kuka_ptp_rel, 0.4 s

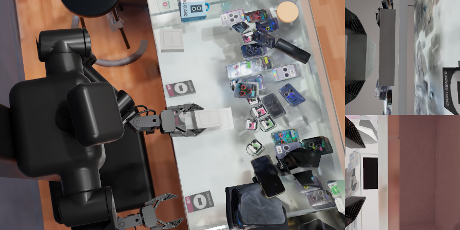R joints -1 -44 88 -59 141 69 47, 255 -295 32, 96 8 -27, -8 100 1, 82. L joints 9 21 -51 -115 -170 -8 -50, 392 8 218, 98 -7 -20, 7 100 0, 68. Camera 236 -223 1768, 3 17 -99, 98 -18 0

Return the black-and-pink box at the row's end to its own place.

R: PTP_REL {A1 1.47, A2 0.01, A3 -2.68, A4 -0.38, A5 0.51, A6 -0.81, A7 -1.29}
L: PTP_REL {A1 -3.99, A2 1.27, A3 -3.51, A4 4.58, A5 3.09, A6 4.01, A7 -2.66}
L: GRIP(53.5)
